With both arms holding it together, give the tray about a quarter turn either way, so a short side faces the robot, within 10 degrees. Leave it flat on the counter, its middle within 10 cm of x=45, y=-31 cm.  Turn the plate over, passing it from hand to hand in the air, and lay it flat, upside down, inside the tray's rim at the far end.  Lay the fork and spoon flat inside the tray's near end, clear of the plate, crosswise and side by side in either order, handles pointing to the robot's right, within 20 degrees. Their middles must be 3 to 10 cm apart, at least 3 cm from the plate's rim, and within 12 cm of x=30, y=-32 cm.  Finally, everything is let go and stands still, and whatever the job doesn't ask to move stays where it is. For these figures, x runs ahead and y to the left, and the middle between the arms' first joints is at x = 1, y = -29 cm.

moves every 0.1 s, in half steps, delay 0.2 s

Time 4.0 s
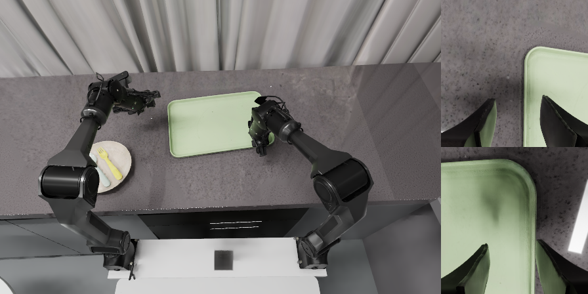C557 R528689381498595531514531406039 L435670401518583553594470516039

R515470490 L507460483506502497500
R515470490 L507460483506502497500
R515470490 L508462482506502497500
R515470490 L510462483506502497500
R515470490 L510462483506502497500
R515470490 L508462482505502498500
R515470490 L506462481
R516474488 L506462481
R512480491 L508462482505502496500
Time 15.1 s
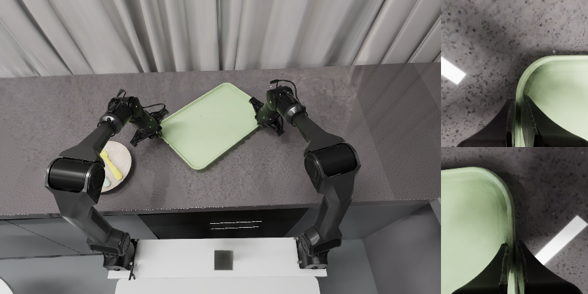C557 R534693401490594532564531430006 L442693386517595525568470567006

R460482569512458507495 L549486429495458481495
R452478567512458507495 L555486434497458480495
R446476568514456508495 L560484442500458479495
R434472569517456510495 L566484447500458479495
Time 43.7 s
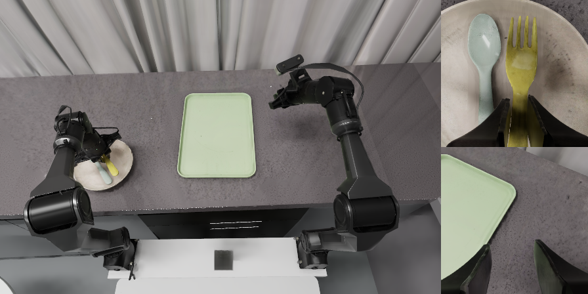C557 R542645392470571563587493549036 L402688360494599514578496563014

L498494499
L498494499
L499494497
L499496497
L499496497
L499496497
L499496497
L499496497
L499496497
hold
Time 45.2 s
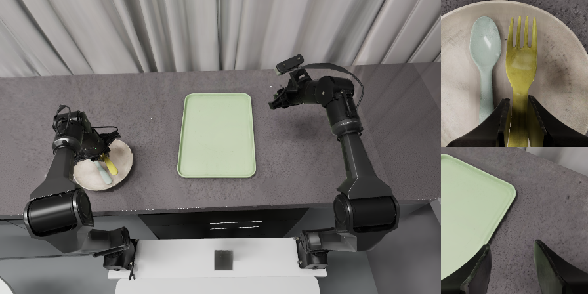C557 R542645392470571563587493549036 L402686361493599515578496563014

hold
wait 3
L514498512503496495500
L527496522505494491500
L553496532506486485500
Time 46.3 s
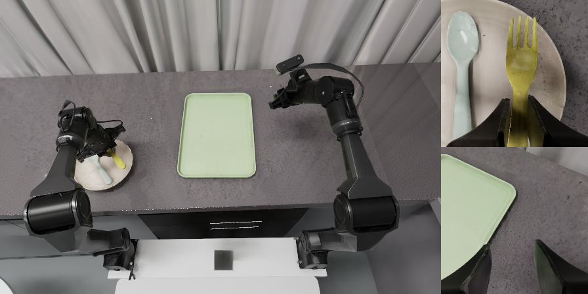C557 R542645392470571563587493549036 L408684365497598518573490568014

L591504534499478477500
L595504530498478474500
L597504526498478474500
L598502525496478475500
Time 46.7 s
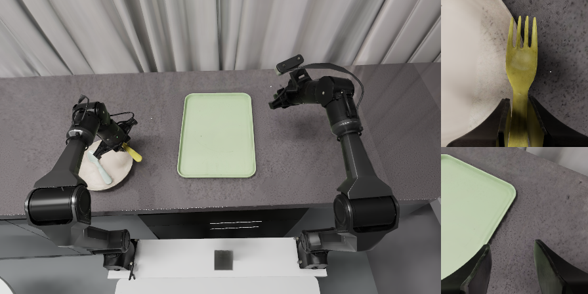C557 R542645392470571563587493549036 L420684369505598518564483575014

L600500521496478475500
L601500519496478475500
L604502514494478474500
L604502510493478476500
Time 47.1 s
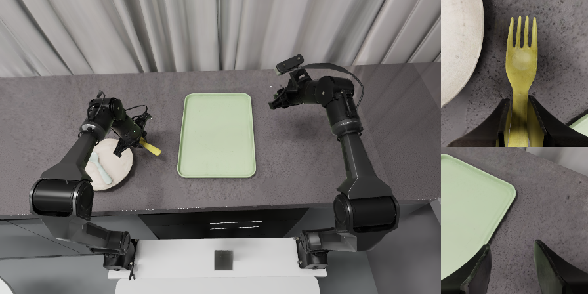C557 R542645392470571563587493549036 L434684373513598517553479582014

L605502505491478475500
L605500504491478475500
L576498503495484481500
L576500499492484482500
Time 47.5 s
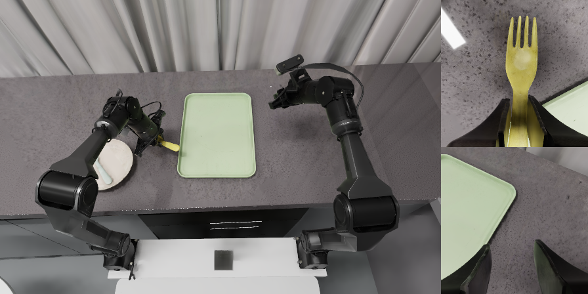C557 R542645392470571563587493549036 L449685374521597515541477588014

L584500494490484481500
L600500489488480477500
L576498492492486482500
L576500487489484483500
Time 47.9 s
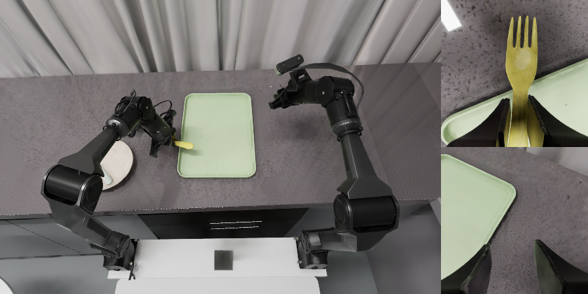C557 R542645392470571563587493549036 L460685373527596513532479592014

L581502481487484482500
L597502474484480480500
L575500480487486482500
L575502475486484483500
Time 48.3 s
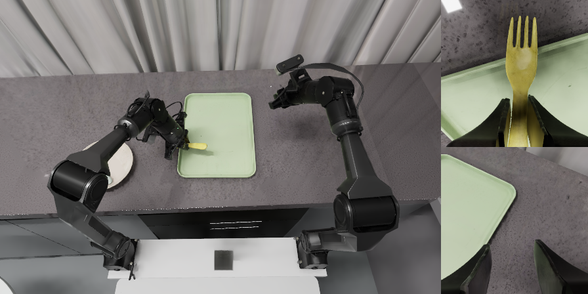C557 R542645392470571563587493549036 L472687371532594509523484596014

L580504471484484484500
L591506464480480482500
L592516457477480483500
L589524451476480485500
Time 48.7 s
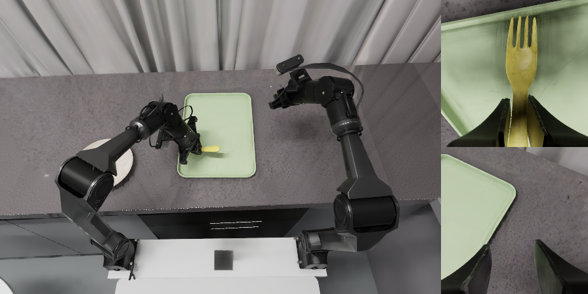C557 R542645392470571563587493549036 L483688367536593504515490598014

L563516464483484489500
L545518468486488492500
L535528467485488494500
L527536467484490496500
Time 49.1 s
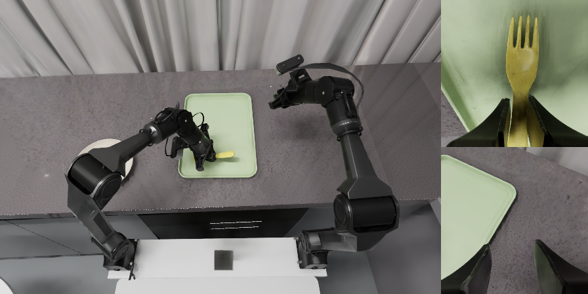C557 R542645392470571563587493549036 L491691363539592501507496600014

L525540468484492496500
L513530468485496498500
L504518468486500501500
L502512471488500500518
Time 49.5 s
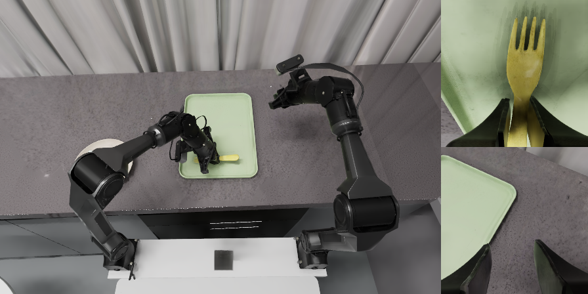C557 R542645392470571563587493549036 L494694362540592501504497600014

L504510472488500500518
L505508475489500499512
L505506478489498499500
L501486473490500501500
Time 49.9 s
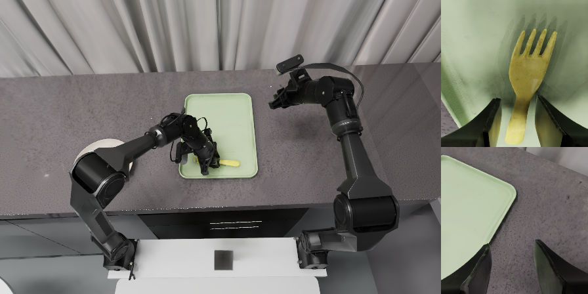C557 R542645392470571563587493549036 L494695361539592500504498600030

L498466471490500501500
L496458477491502500500
L497450489498504495500
L475442509508510493500
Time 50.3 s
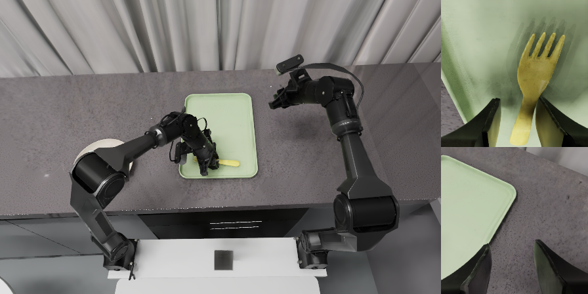C557 R542645392470571563587493549036 L493693360536593497505502600031

L451436523515514494500
L431444530520518497500
L424458529520518502500
L425470525519518503500
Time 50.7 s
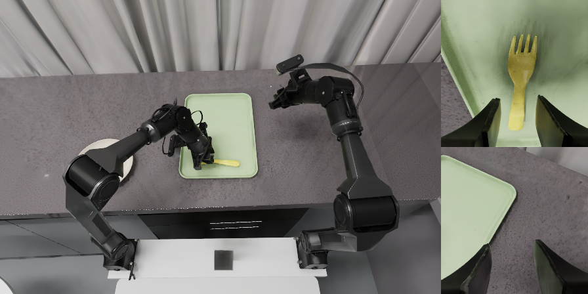C557 R542645392470571563587493549036 L488687362537593500510497599031

L423480519516518504500
L421486515515518506500
L420490513514518508500
L419492510515518510500
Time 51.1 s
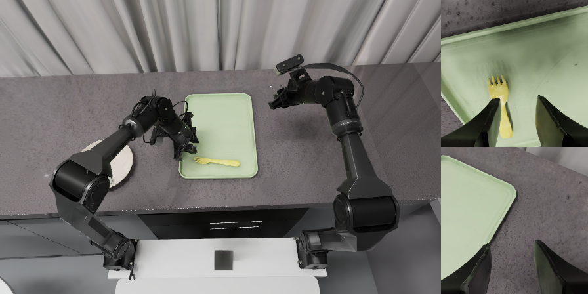C557 R542645392470571563587493549036 L475682369534594507519486597031

L417492509515518510500
L418494507515518510500
L417496505514518512500
L415498501513518514500
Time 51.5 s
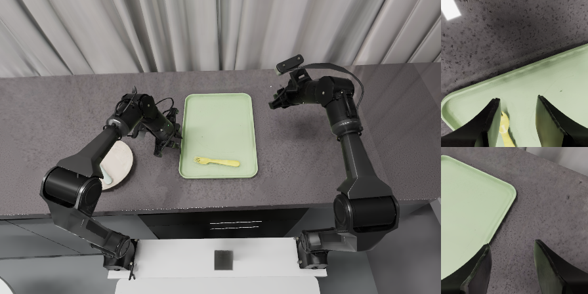C557 R542645392470571563587493549036 L460681372528595512529479593031

L416498499512518516500
L416500495510520515500
L415502492509520516500
L417502488509520516500
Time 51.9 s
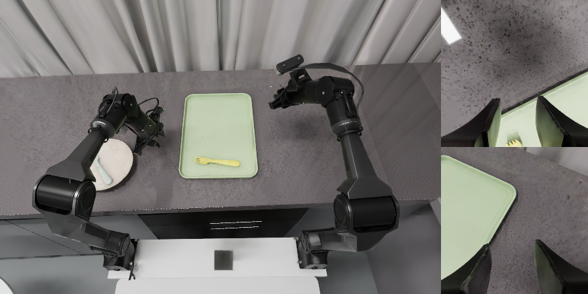C557 R542645392470571563587493549036 L446680373521596517539475589031

L416504483508520518500
L415504480505520519500
L418506480505520519500
L418506475503520520500
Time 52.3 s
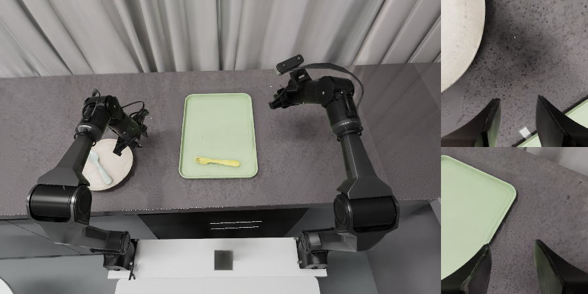C557 R542645392470571563587493549036 L429680371512597521552476582031

L418508471500522521500
L418508471500520521500
L419512464497522521500
L422514459496522520500
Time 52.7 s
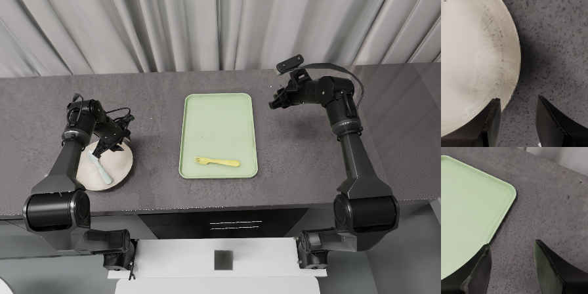C557 R542645392470571563587493549036 L417680368505597522561480577031

L423514457494522519500
L430516457492520518500
L442518461490518515500
L453518465491516513500
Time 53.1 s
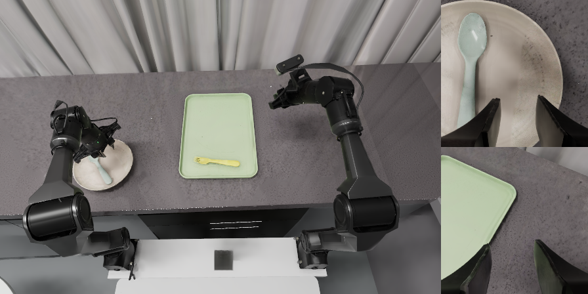C557 R542645392470571563587493549036 L404681362497598520571488570031

L462518470491514509500
L472522476491510504500
L482524483490508501500
L486526488488506500500
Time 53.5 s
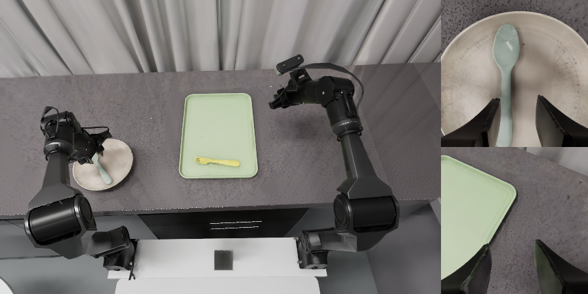C557 R542645392470571563587493549036 L396682357491598517577496564031

L491524491491504500500
L497520498496502500500
L499512506501500498500
L499508513
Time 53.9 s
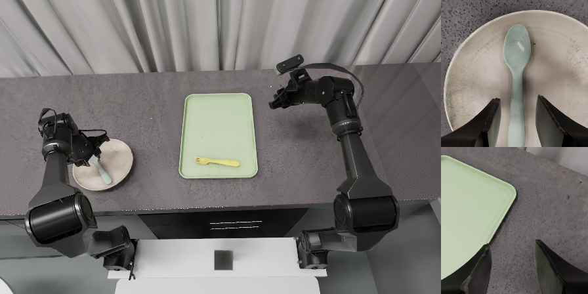C557 R542645392470571563587493549036 L394684355491599514578498562031

L499506518505500498500
L498506515
L499506513
L501506510
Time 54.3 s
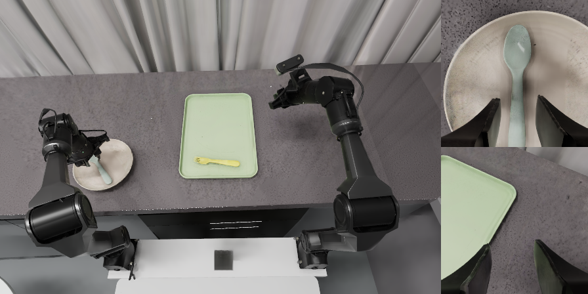C557 R542645392470571563587493549036 L394684356491598515578498562031

L500506509
L501506507
L501506510
L500506509
L501506507
L501506507
L501506510
L501506510
L502506508
L500506509
L500520504495500497500
L501534503490500494500
L498560503483500493500
L495580502480500491500
L496578503483500493500
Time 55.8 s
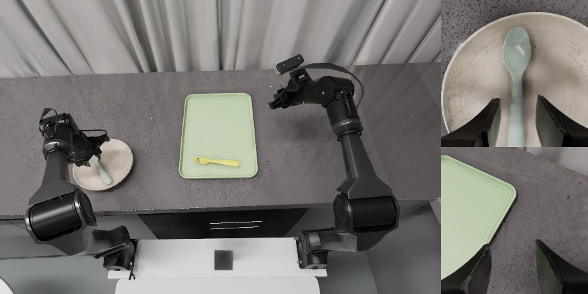C557 R542645392470571563587493549036 L394686357491599513578498562031

L498566503489500496500
L499550502493500496500
L501544498495500497500
L504528493493500496500
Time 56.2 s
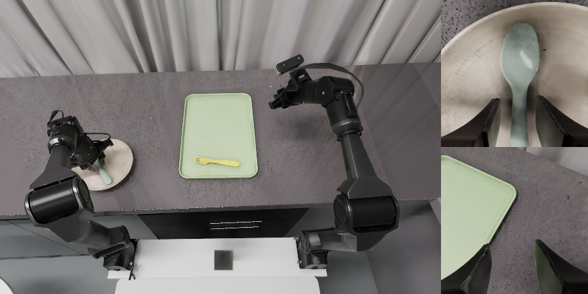C557 R542645392470571563587493549036 L393695357494600506578501563031

L509516489493500496500
L509516489493500496495
L509518489493500496495
L506518490493498496490
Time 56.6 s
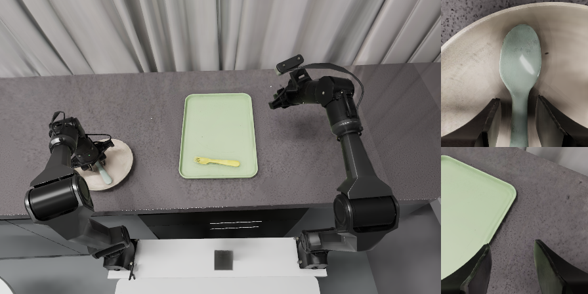C557 R542645392470571563587493549036 L393697358494600506578501563030

L508518490494498494490
L509518489494498494490
L509518489494498494490
L510518490494500494492
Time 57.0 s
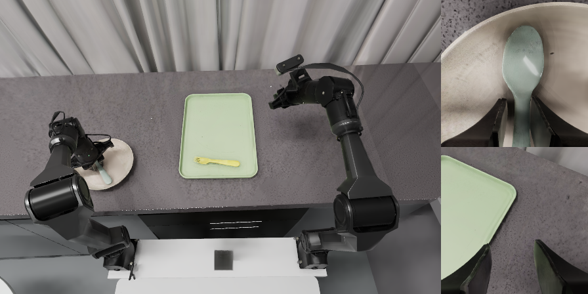C557 R542645392470571563587493549036 L393697357494600505578502563018

L509518491494500494493
L510518490494500494495
L510518490494500494495
L510518490494500494505
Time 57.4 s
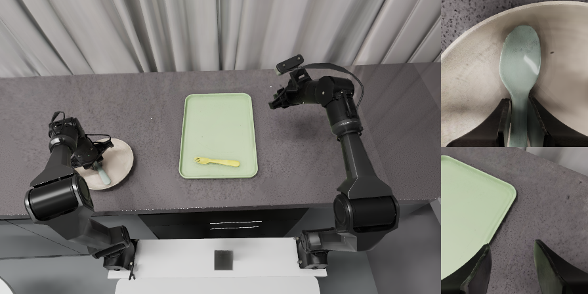C557 R542645392470571563587493549036 L393697357494600505578502563014

L509516491494500494500
L509502489497500496500
L508484490501500498500
L508458486506500501500
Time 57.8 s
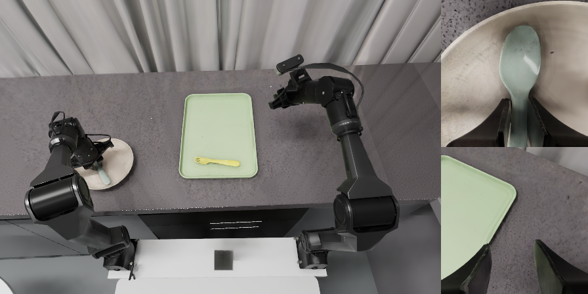C557 R542645392470571563587493549036 L393697357494600505578502563014

L508432482514500503500
L506432485514502503500
L503442490513502505500
L502470501510500503500
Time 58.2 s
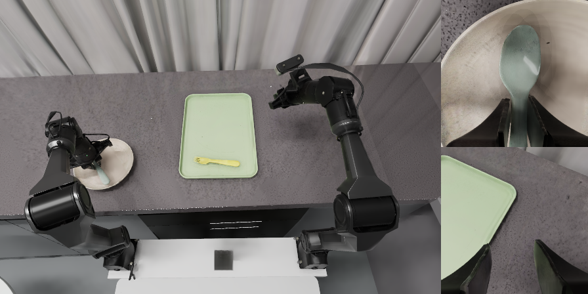C557 R542645392470571563587493549036 L394691355493599509578500563014

L500490509508500502500
L499498511
L499500511
L497500510
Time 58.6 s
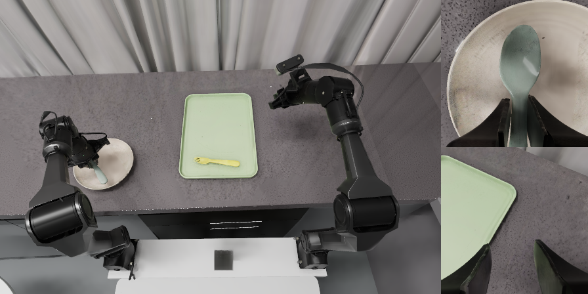C557 R542645392470571563587493549036 L394686354491599513578499562014

L498500508
L498500508
L500500509
L500500509
L498500508
L498500508
L498500508
L498500508
L500500509
L501500507
L499500506
L512498520505496496500
L523496533508492493500
L543492551511486488500
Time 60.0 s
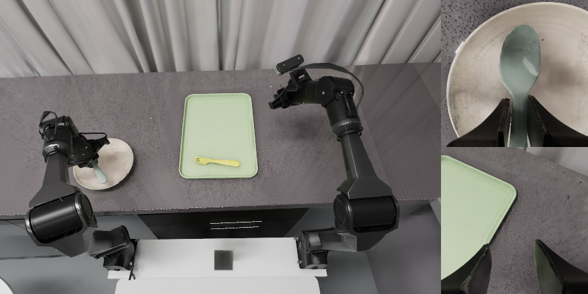C557 R542645392470571563587493549036 L394686355491599513578498563014

L558490564511482483500
L556490561510482485500
L561490559510482483500
L568490558510480483500
